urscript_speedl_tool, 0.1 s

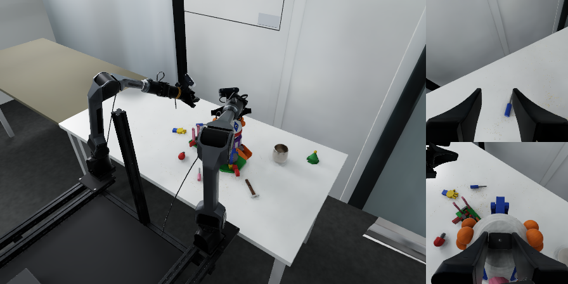R 74 692 1026, -5 72 69, 100 0 8, 30. L -88 736 1260, 59 53 61, 54 29 -79, 41. Camera 948, 0 63 77, 100 -1 0

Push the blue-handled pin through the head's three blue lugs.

speedl(in_tool([0.000, 0.000, 0.000, 0.00, 0.00, 0.00]), a=5) # right
rq_move(213) # right
speedl(in_tool([-0.122, 0.006, 0.072, -0.30, -0.08, 0.08]), a=5) # left
rq_move(153) # left
